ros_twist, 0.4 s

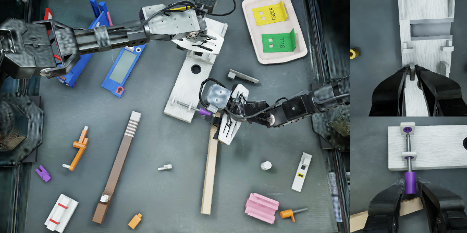R 18 -79 35, 29 63 -73, 91 -42 0, 15. L 198 -54 54, 24 -11 -96, -40 -92 0, 8. Camera -199 8 874, 24 0 -97, -4 -100 -1

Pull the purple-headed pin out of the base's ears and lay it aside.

right_twist: {linear: {x: -0.026, y: -0.060, z: 0.000}, angular: {x: 0.00, y: 0.00, z: 0.00}}
right_gripper: {position: 0.000}
left_twist: {linear: {x: 0.000, y: 0.000, z: 0.000}, angular: {x: 0.00, y: 0.00, z: 0.00}}
left_gripper: {position: 0.000}
